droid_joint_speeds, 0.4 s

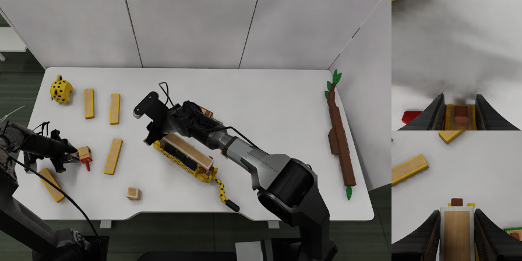R joints 49 122 -100 5 42 -8, 349 116 162, 31 47 -83, 82 -57 -2, 31. L joints 31 112 -57 -28 45 -58, 297 407 22, 11 -30 -95, 93 36 0, 28. Camera 4 -2 856, 43 -1 -90, 2 -100 2

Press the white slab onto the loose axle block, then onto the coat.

[-0.01, 0.02, 0.07, 0.01, -0.09, -0.02, 1.00, 0.01, 0.00, -0.01, 0.00, 0.01, -0.01, 0.72]
